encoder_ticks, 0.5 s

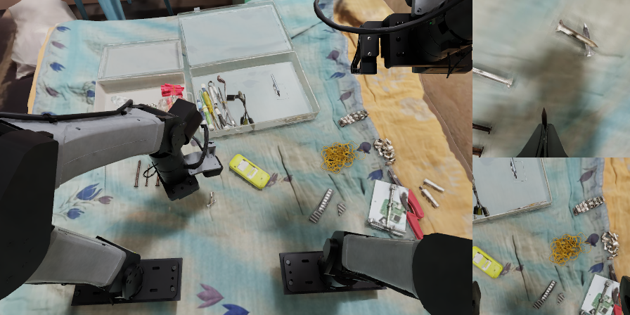R joints -13 76 97 -84 -5 -10, 271 -256 346, 47 -1 -88, -2 -100 0, 98. L joints -25 88 42 -47 4 39, 191 109 49, -6 -4 -100, -90 -43 7, 3. Camera -41 3 629, 48 -4 -88, -5 -100 2
1900,2916,3154,1096,1987,1929,98,1765,3046,2531,1515,2090,2495,3

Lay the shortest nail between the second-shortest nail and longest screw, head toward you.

1900,2916,3154,1096,1987,1929,98,1835,3059,2548,1591,2030,1880,0
